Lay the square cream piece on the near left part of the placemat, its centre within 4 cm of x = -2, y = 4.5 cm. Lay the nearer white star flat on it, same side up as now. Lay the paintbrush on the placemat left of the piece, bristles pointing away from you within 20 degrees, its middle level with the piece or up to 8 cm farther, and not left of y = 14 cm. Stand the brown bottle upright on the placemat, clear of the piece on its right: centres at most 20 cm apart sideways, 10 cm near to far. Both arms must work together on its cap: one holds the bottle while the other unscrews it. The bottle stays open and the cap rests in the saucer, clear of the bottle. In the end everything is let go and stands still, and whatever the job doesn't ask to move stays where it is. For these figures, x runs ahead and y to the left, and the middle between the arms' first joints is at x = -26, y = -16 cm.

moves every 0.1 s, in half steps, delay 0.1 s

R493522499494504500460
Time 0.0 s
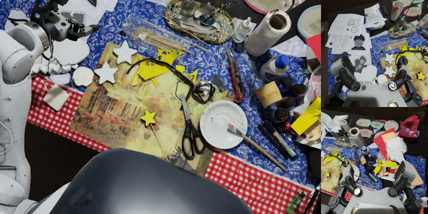C581 R608681280511558581599502485121e591683161 L447705345551555566578502438120e404701232

R486542497487506501460
R473578496480508504460
R465600495474512504461
R457618494468514506472e515488516
R455620496468514506486e518490527
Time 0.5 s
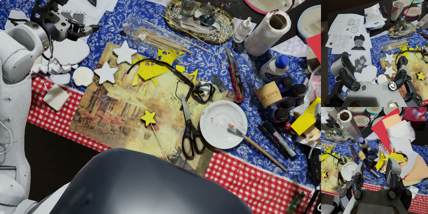C581 R604698279516570569597502476059e591683162 L447705345551555566578502438120e404701232

R461618494468514506500
R461612494471514508500
R464594497475512508500
R470580499480508508500e500508537
R479554502487506505500e507498527
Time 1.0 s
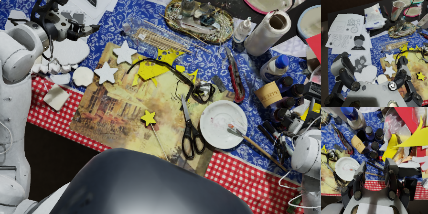C581 R594725277518586547593500463051e592685170 L447705345551555566578502438120e404701232

R488538498490506502500
R496518500494504500500
R496506501
hold
hold
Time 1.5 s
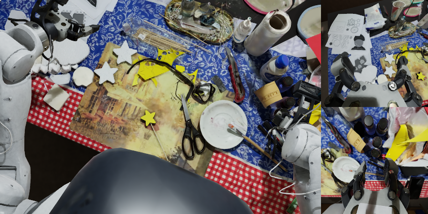C581 R592732277518589541592499460051e592685175 L447705345551555566578502438120e404701232

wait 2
R502514506
R506528510
R506542515
R507546517
R506542515e497504510
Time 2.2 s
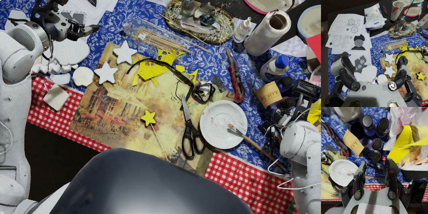C581 R593738279519589541592499460051e591687176 L447705345551555566578502438120e404701232

R505534513e501500508
R506524509
R503518507
R500510504
hold
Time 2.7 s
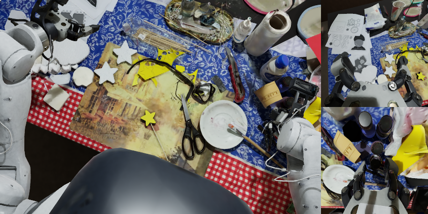C581 R594745282519589541592499460051e590688178 L447705345551555566578502438120e404701232

hold
hold
hold
R500498500500498500464 L500500500500500500460
R500500500500498500464 L500500500500500500460
R502500499500500500476 L500500500500500500462
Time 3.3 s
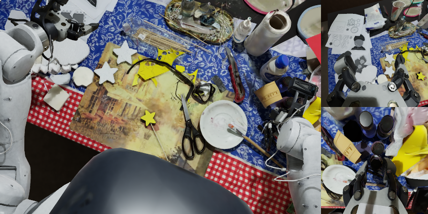C581 R594745282518589541592499461032e590688178 L447705345551555566578502438090e404701232

R502500499500500500484 L500500500500500500481
R500500500500500500484 L500500500500500500492
R500500500500500500484
hold
hold
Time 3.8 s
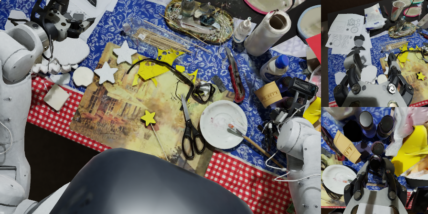C581 R594745282518589541592499461032e591687178 L447705345551555566578502438072e404701232

hold
R499478498
R499458498
R487420499503498501490
R473398496503494501490
R432418493504482499490 L502508478502502499500
R397452485504472499490e522474500 L504518455505504496500
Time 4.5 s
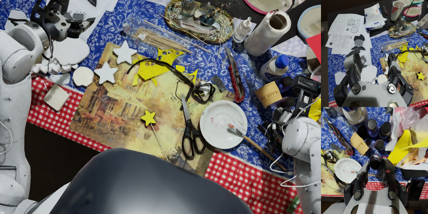C581 R588728280516589542594500465032e594684178 L447705344552554567578503438072e404700227

R372488476500466500490e513484501 L506534418506508493500
R376500477499466498490 L504546393507510491500
R372506476500466500490 L504554377507512491500
R367506476501466502490 L504558371507512491500
R367506476500466500490e491512532 L505556369506512489500
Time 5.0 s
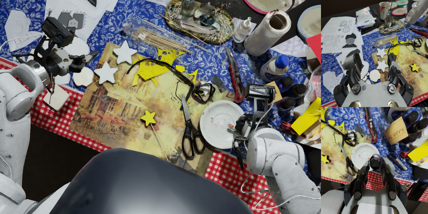C581 R560728275505589545600499490032e594683180 L450713322561544566572503431072e405697204

R365506477500466500490e489512541 L505558369506510489500e485420377
R368504478500466500490 L504556371506510489500e467410397
R367504476501466502490 L507562363504514490500
R367504476501464502490 L510562364504514488500
R367504476501464502490e467518563 L513560367501512487500e465426456
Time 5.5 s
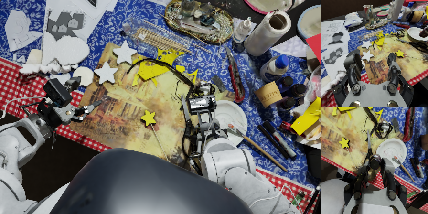C581 R528730270492589544598499519032e589689190 L452724291572530562564503424072e402679178

R370504477501466502490e464514571 L522562373502510488500e465440473
R377506479502468499490 L532564371504512490500
R389514480500472500490 L554564388502510488500
R397522481500474500490 L569566403501506491500
R419534485500482500490e463506543 L584556436503502490500
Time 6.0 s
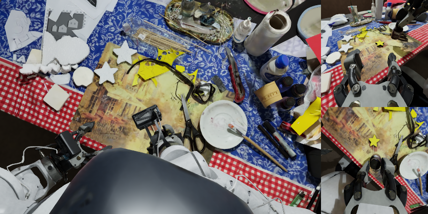C581 R495733264479589540588500547032e577694204 L462740260580519557557502418072e399670172

R433540488500486500490e471502535 L591550459501502493500
R458542493499492498490 L584538494
R470540495499494498490 L575532515500500496500
R483534494 L559524528
R488526496 L549520530
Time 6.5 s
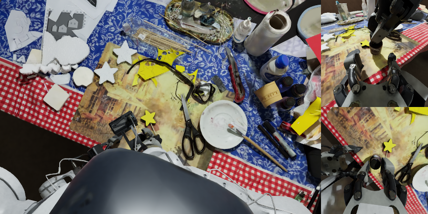C581 R485741263477589538585500553032e571696209 L479750257581516556557501418072e407678174

R493514499 L533514523
R497504499e504494509 L525508518
Re506492510 L512504508
L506502504
hold
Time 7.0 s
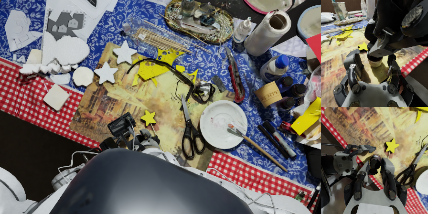C581 R484744262477589538585500553032e571696209 L485752262581515557557501418072e411683178

hold
hold
hold
L502500499500500500460
L502500499500500500460
L500500500500500500466
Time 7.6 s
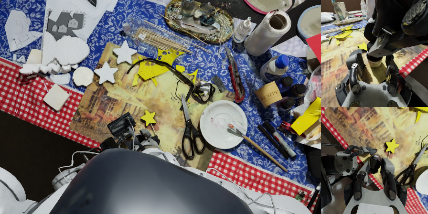C581 R484744262477589538585500553032e571696209 L486753261581515556557500418052e411683178

L500500500500500500483
L500500500500500500483
L500500500500500500483
R500500500500490500490
R498500501500480500490
R498500501500470500490
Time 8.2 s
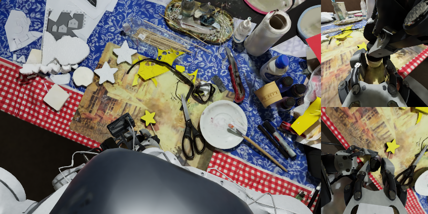C581 R484744262474589536581500559032e572694210 L486753261581515556557500418044e411683178

R500500500500464500490
R500498500501460502490
R500498500501460502490e526470522
R500500500500460500490e521470526
R500500500502460499490
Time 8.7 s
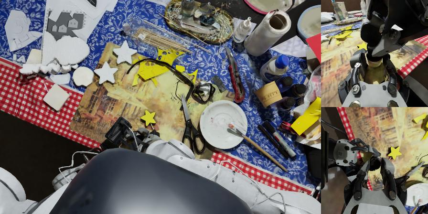C581 R483744262462589525555500584032e578689213 L486753261581515556557500418044e411683178

R500498500500460500490
R500498500500460500490
R499500503500460500490
R498500501500460500490
R498498501500460500490
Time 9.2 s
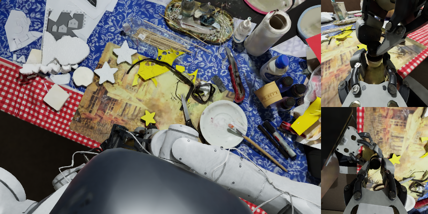C581 R483744262456589511525500597032e580684218 L486753261581515556557500418044e411683178

R498498501500460500490
R499498503500460500490
R499498503500460500490
R499496503500460500490e484488526
R498494501500460500490e483486528
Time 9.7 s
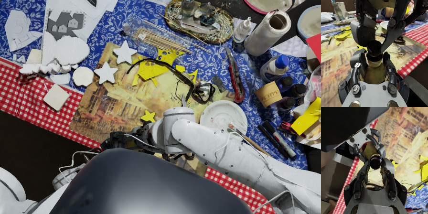C581 R483743261455589494487500599032e578679225 L486753261581515556557500418044e411683178

R498494501500464500490
R499494503500468500490
R499490503500474500490
R499484503500478500490e495458535
R499482503500488500490e502450532
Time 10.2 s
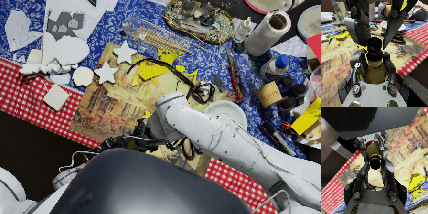C581 R482741261458589481458500591032e575675231 L485753262581515557557501418044e411683178

R501482502
R501486502
R501486502
R500492500e504466516
R500492500e505458517
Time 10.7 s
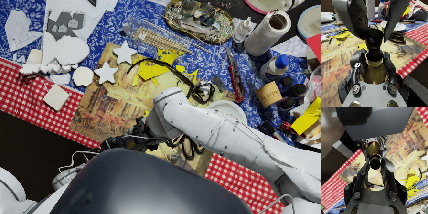C581 R482738261459589480456500590032e575668235 L486753262581515557557501418044e411683178

R505492502
R503490501
R500494500
Re500484506
Re500486506
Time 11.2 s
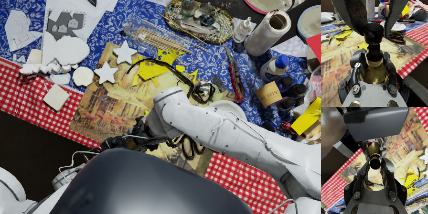C581 R482736261459589480456500590032e576663238 L486753261581515556557500418044e411683178

hold
hold
hold
R519500503500508500490
R542500509500514500490
R580500517502524499490
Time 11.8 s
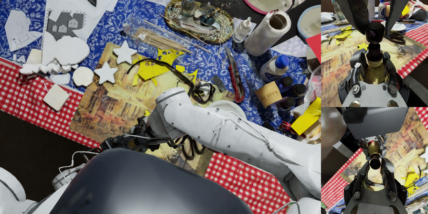C581 R486736262458589482460500592032e580660235 L486753261581515556557500418044e411683178

R603498525502532499490e575472446
R620500529500536500490e579468434
R626500529499536498490
R630502527501538497490
R628500528502540499490
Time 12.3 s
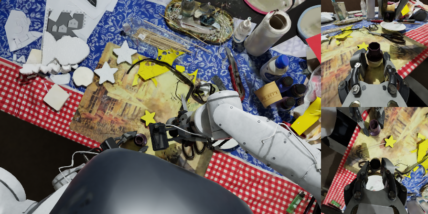C581 R511736268455589494486500599032e595656222 L486753261581515556557500418044e411683178

R623502528500538500490
R622502529500536500490
R605524525500532500490
R588544520502526499490
R555562508499516498490
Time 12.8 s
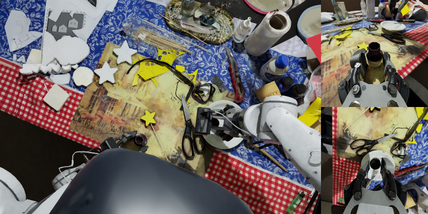C581 R541740275455589509518499598032e604654206 L486753261581515556557500418044e411683178

R534568504497510499490
R513562499
R506554498
R501538497
R501530497
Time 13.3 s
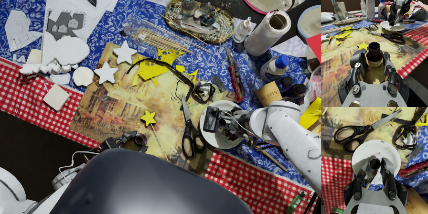C581 R546752275456589510522500597032e603659206 L486753261581515556557500418044e411683178

R502516499
R502506499
hold
hold
R501500502502500499514 L499500498500500500540
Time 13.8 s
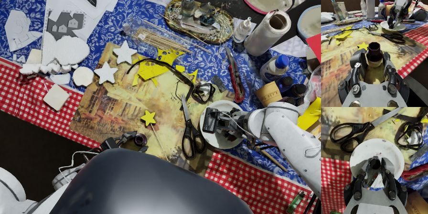C581 R546755275456589510522500597032e602660206 L486753261581515556557500418044e411683178

R503498501502500499513 L497498499500500500540
R502480499500500500511 L485492489500500500534
R500464500 L472486479500500500515
R519434493501510497500 L434478486493498509500
R537414481501520497500 L406468497486496519500
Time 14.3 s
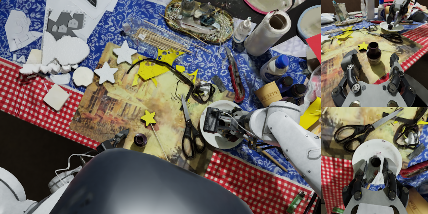C581 R547749274457590510525501597044e604657201 L480750259581518556557499418084e408679175

R575444461500536494500 L385468531477494533500
R597486446498548490500 L379474558470492542500
R595510440496544491500 L375474576472490544500
R576510448496536495500 L375480576472488544500e489506509
R552506464497526497500 L376490578470486542500e476530531
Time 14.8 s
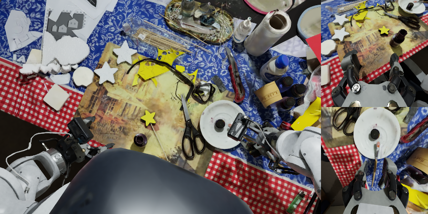C581 R566743264467592522554499584044e610650184 L454746269567554551562497422084e404671170

R536506472497520497500 L380494581470486542500
R516502485499510498500 L381502580470486538500
R506502493 L386504581471484535500e443562594
L400508573475484529500e439548596
L420508558479488523500
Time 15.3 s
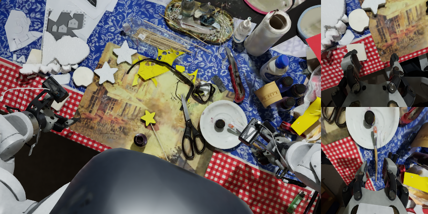C581 R572743260472593524563499577044e610649177 L425747285537586536573497432084e396682184

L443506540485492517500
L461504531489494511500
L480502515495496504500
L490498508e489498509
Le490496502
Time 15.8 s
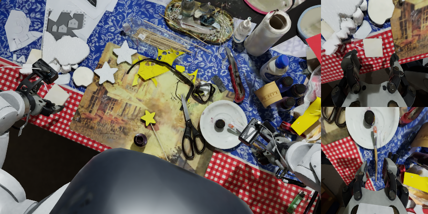C581 R572743260472593524563499577044e610649177 L414749293526592528577498436084e390687198

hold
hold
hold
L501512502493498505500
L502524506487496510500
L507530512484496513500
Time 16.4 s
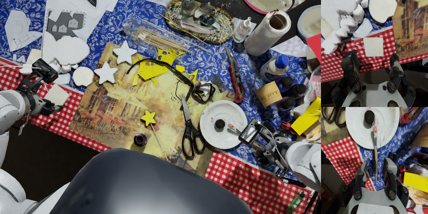C581 R572743260472593524563499577044e610649177 L413750292523594526578498438084e388687200

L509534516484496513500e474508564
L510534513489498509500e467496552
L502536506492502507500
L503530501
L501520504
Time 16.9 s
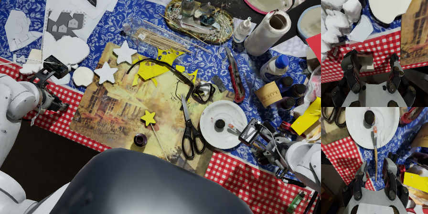C581 R572743259472593524563499577044e610649177 L414758295514598516580498440084e385689210

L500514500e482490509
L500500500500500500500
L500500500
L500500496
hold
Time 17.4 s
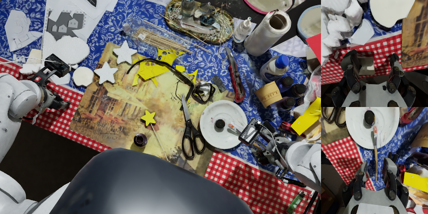C581 R572743259472593524563499577044e610649177 L415759296514597517580499440085e383688212

hold
L499480496
L494458496
L462460492500498500500
L432474482e448444478
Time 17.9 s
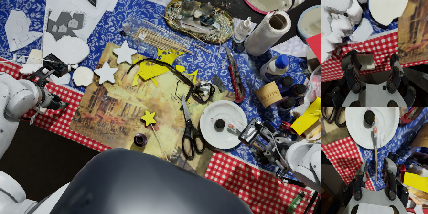C581 R572743259472593524563499577044e610649177 L413753295515597516580498439085e380685211

L424498477499496503500e446440479
L431514478
L461532483
L480540493
L497536497e497498508
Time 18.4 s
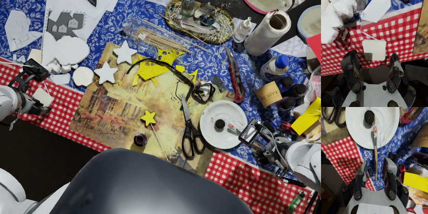C581 R572743259472593524563499577044e610649177 L401756291514598516581498441085e374678207

L500526500e495498509
L501512502
L500504500
hold
hold
